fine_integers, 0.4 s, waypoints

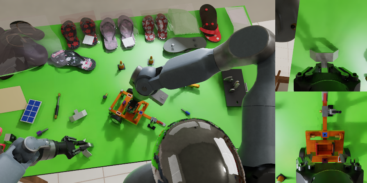R 441 39 97, 16 19 -97, -77 64 0, 71. L 314 258 38, 17 -64 -75, 97 25 0, 16. Camera -38 104 1206, 43 -8 -90, -18 -98 0
44070,3854,9673,-12283,26365,1509,7108,31417,25809,3801,15345,19872,-5732,1601

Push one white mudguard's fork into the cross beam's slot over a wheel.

44092,3846,9692,-12284,26374,1514,7234,31427,25810,7478,15339,19843,-5700,0
